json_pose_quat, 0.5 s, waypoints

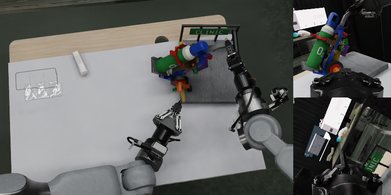R 628 -284 231, 99 9 -12, -7 -43 -90, 15. L 516 -138 96, 80 -56 -22, -60 -77 -19, 0. Camera 107 29 1270, 35 -5 -94, -14 -99 0
{"right": {"position": [0.628, -0.284, 0.231], "rotation": [0.381, -0.648, 0.374, -0.543], "gripper": 0.015}, "left": {"position": [0.516, -0.138, 0.096], "rotation": [0.129, 0.717, -0.310, 0.611], "gripper": 0.000}}

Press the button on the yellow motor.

{"right": {"position": [0.628, -0.287, 0.233], "rotation": [0.380, -0.650, 0.374, -0.541], "gripper": 0.008}, "left": {"rotation": [0.129, 0.717, -0.310, 0.610]}}
